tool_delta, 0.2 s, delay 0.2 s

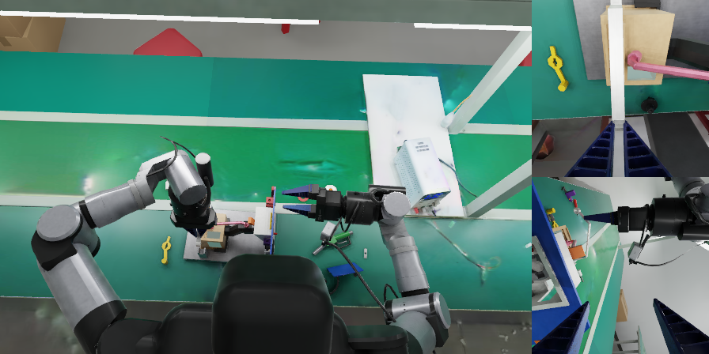R 67 962 363, -99 11 7, -9 -98 20, 69. L -180 1048 291, 0 99 -17, 100 -1 -6, 11. Camera 1227, 1 91 41, 100 -1 0

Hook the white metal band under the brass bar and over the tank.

R500500500500500500501 L501497509501500501489
